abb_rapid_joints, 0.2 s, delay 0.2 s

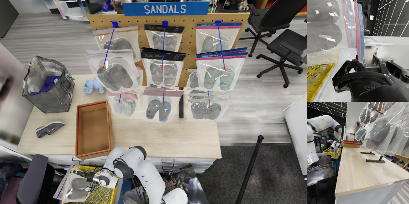R joints 13 58 33 -115 158 112 -113, 462 580 -17, 56 83 1, -2 1 100, 60. Camera 10 -1 1447, 48 -12 -87, -35 -94 -6
MoveAbsJ [12.5,57.5,33.4,-115.3,157.9,112.0,-113.3], vmax, fine, tool0;
g_MoveTo 60.4;

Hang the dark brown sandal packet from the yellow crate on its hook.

MoveAbsJ [10.0,61.7,36.3,-112.7,157.0,114.1,-117.1], vmax, fine, tool0;
g_MoveTo 60.9;
